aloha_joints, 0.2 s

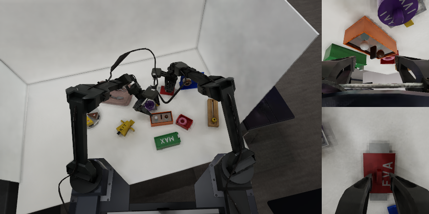R joints 21 48 -16 11 51 -62, 493 -60 31, 6 20 -98, 97 -22 2, 26. L joints -21 34 9 135 -66 -50, 331 24 81, -38 -55 -74, 82 -58 1, 67. Camera -118 6 942, 47 -2 -88, -5 -100 -1
[-0.362, 0.597, 0.156, 2.355, -1.152, -0.874, 1.00, 0.375, 0.829, -0.285, 0.191, 0.893, -1.074, 0.38]

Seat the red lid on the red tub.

[-0.362, 0.597, 0.156, 2.355, -1.153, -0.874, 1.00, 0.376, 0.847, -0.287, 0.187, 0.896, -1.073, 0.38]
